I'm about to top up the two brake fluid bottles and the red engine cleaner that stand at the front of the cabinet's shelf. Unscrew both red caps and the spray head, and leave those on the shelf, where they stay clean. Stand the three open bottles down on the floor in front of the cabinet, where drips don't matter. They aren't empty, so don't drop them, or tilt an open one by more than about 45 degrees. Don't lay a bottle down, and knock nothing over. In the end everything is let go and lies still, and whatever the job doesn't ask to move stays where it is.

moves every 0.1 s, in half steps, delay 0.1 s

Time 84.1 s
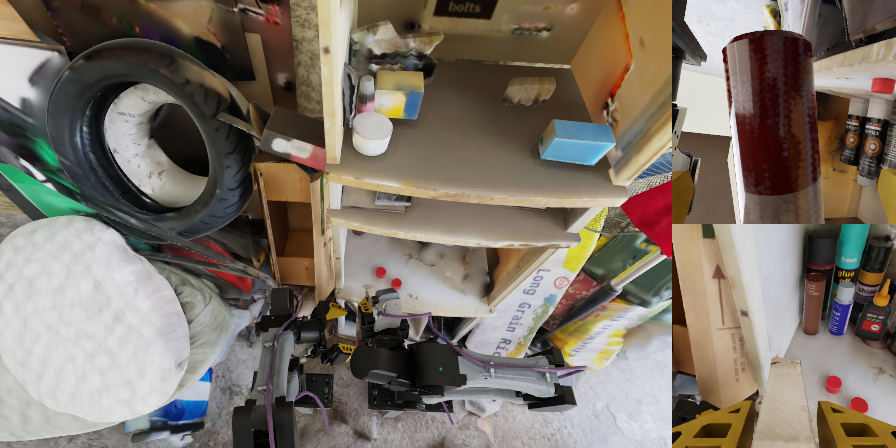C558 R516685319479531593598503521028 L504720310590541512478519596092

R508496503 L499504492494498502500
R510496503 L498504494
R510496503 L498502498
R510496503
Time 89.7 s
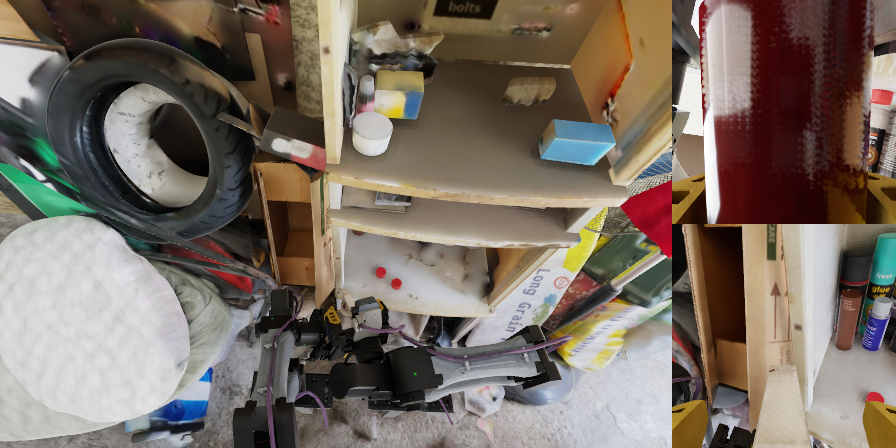C558 R503683315471522593596509527075 L504722309589543512476523594059

R499514490467484490500 L491522511507500513490
R503506490461482491500 L491528513509502517490
R509516487455480487500 L493528518515504519490
R511528483451478482500 L493528518519506519490
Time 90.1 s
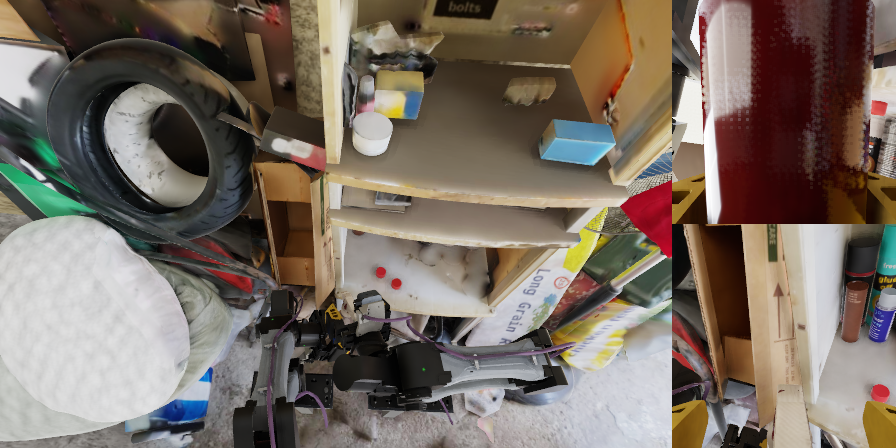C558 R504679315468529590595515528075 L503724309587548512475521594059

R514544475447478478500 L497528518521508520490
R516554467444476476500 L499524518523510518490
R519566459438478473500 L503520518527514518490
R521574453432480471500 L505516520531516516490
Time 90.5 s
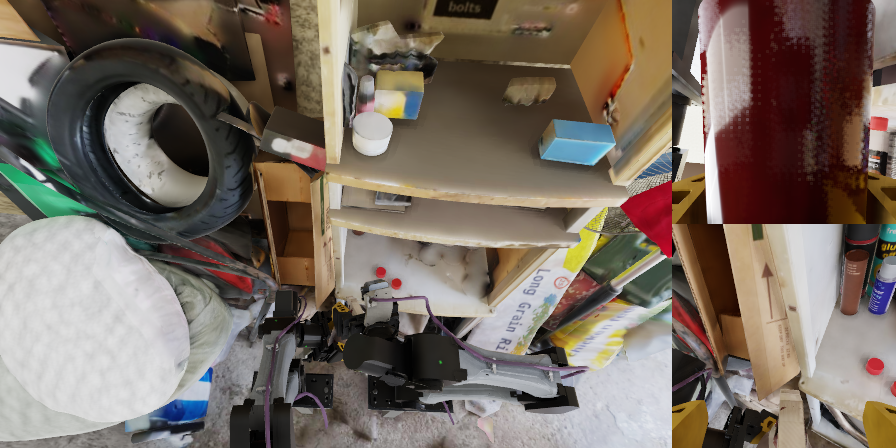C558 R508679315467546582595517528075 L503729309583554510478516596059

R522576443428482473500 L509510521533518514490
R521578435424482474500 L511508521535520513490
R519572427421484480500 L513502521539522511490
R522562421421488486500 L517500521541522511490
